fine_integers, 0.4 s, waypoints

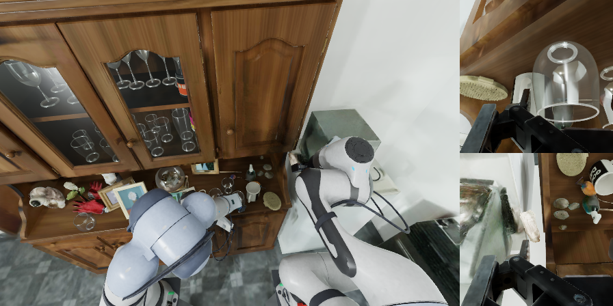R 350 -354 402, 48 0 -88, -1 100 -1, 88. L 405 -68 80, 53 -35 -77, 56 83 0, 88. Camera -121 -36 1069, 66 -2 -75, -6 -100 -3
35042,-35443,40231,-171,26411,-38,8773,40514,-6799,8020,7217,23646,-2516,8800

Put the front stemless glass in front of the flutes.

35043,-35443,40233,-172,26411,-38,8774,42457,-8234,5968,7233,23515,-2585,8800
